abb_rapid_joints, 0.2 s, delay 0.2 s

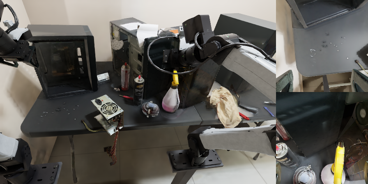R joints 23 52 64 -48 19 12, 273 -253 310, 83 0 -56, 1 -100 2, 98. L joints 7 75 91 -79 6 11, 280 324 294, 46 -5 -89, -10 -100 1, 71. Camera -244 -3 566, 77 -15 -62, -14 -99 7
T_ROB_R: MoveAbsJ [23.2,52.1,63.9,-48.1,19.1,12.2], vmax, fine, tool0;
T_ROB_R: g_MoveTo 98.2;
T_ROB_L: MoveAbsJ [6.7,75.0,90.6,-78.7,6.4,10.6], vmax, fine, tool0;
T_ROB_L: g_MoveTo 70.5;

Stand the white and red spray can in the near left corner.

T_ROB_L: MoveAbsJ [-4.0,72.8,81.7,-62.2,11.3,9.4], vmax, fine, tool0;
T_ROB_L: g_MoveTo 70.2;
